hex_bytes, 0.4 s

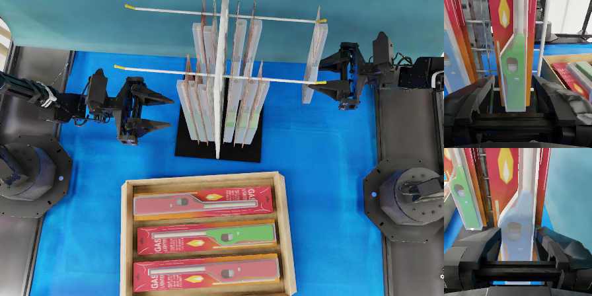R 218 759 384, -99 15 8, 8 -1 100, 36. L -119 760 293, 100 -1 -7, -7 -1 -100, 50. Camera 916, 1 96 27, 100 -1 0

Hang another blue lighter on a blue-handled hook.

8087FF87B8017F5804FFF8008008008008008004A7
